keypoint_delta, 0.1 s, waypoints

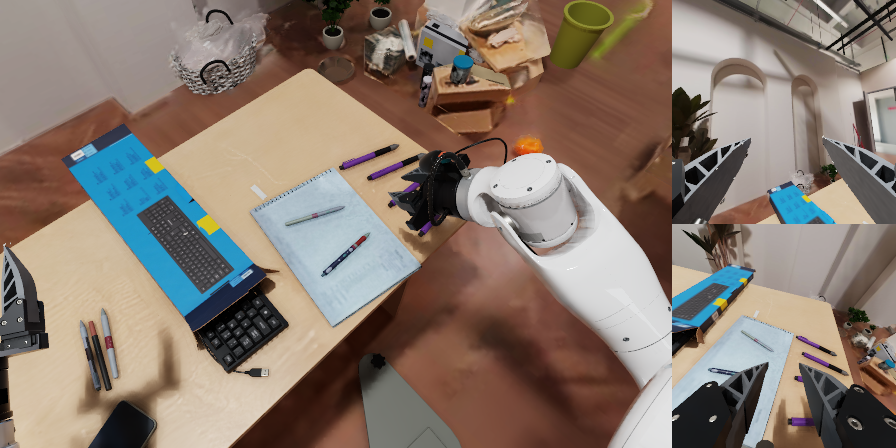R 114 596 439, -54 62 56, 62 -16 77, 40. L -381 396 192, -22 -32 92, 97 4 25, 83. Camera 763, 0 85 53, 100 0 0

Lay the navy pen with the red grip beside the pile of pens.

R458511528527543422504562428
